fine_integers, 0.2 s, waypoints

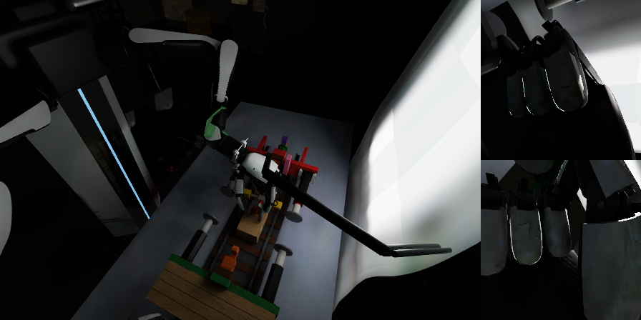R 436 -329 108, -7 100 0, -97 -6 23, 0, tips 39 81 64, 39 56 67, 23 74 8, 39 72 -5, 53 72 -17. L 494 7 117, 29 -82 -50, 96 24 15, 47, tips 28 -109 74, 30 -36 77, 19 -74 9, 32 -73 -5, 47 -73 -20. Camera 619 -317 679, -32 60 -73, 88 47 0
43622,-32912,10811,-11474,13515,14231,0,3881,8088,6355,3860,5648,6702,2337,7370,827,3871,7181,-486,5283,7240,-1660,49393,725,11681,14013,16489,-6279,4699,2776,-10868,7414,3018,-3558,7672,1950,-7387,886,3204,-7288,-477,4739,-7267,-1982

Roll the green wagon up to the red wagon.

43631,-32907,10771,-11478,13501,14240,0,3883,8082,6350,3860,5648,6702,2328,7369,815,3862,7180,-498,5276,7240,-1670,49389,1260,11662,13938,16593,-6288,0,2777,-10868,7414,3017,-3555,7673,1951,-7386,888,3206,-7288,-474,4729,-7266,-1995
